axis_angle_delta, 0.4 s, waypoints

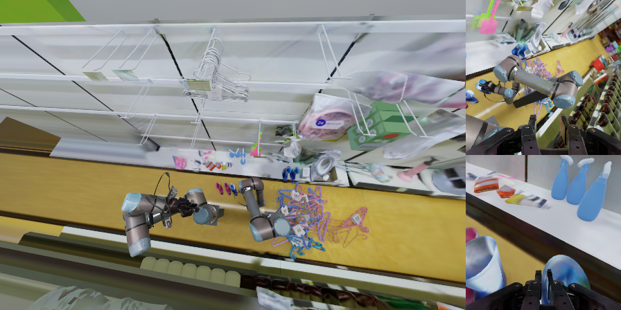R 349 25 184, 67 35 -65, 53 -84 10, 10. L 53 253 1131, 0 -71 -71, -51 -61 61, 36. Camera 81 2 1898, 37 10 -92, 11 -99 -6

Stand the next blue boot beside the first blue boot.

right position: -3.9 4.0 -1.2; rotation: 0.67 -0.42 0.62 4.5; gripper: 0.0
left position: 0.1 0.0 -0.1; rotation: -0.11 -0.68 -0.72 0.4; gripper: 3.7
